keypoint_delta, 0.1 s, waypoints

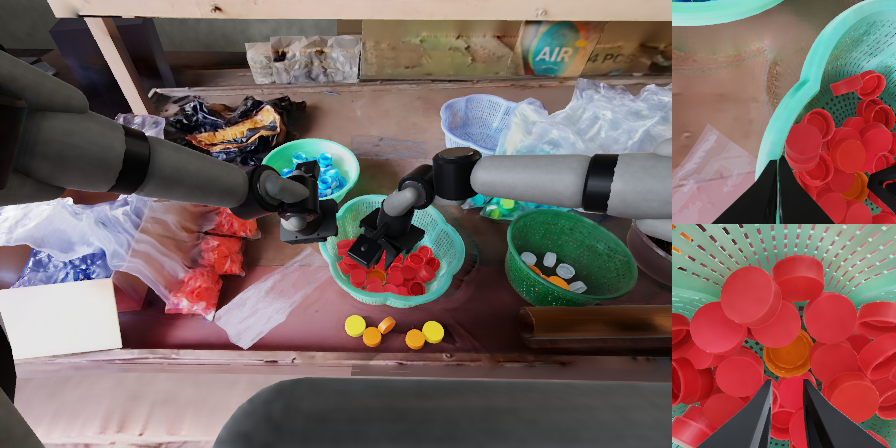R 91 515 393, -10 99 -12, -78 0 63, 19. L -21 478 440, 32 83 45, 95 -30 -12, 1. Base. Camera 565, 0 72 69, 100 0 0

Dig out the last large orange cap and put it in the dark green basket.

R499502499496500502503500497 L500500502497501497506499497 B500500500
